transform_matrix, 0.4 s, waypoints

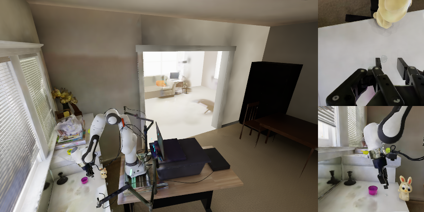R 375 44 -145, -27 -7 -96, -12 99 -4, 34. Camera -70 1235 1011, -16 -91 -37, -98 18 0
matrix: -0.955 -0.118 -0.273 0.375 -0.102 0.992 -0.073 0.044 0.279 -0.042 -0.959 -0.145; gripper: 0.034

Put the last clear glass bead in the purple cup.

matrix: -0.926 -0.190 -0.327 0.368 -0.180 0.982 -0.063 0.039 0.333 0.000 -0.943 -0.186
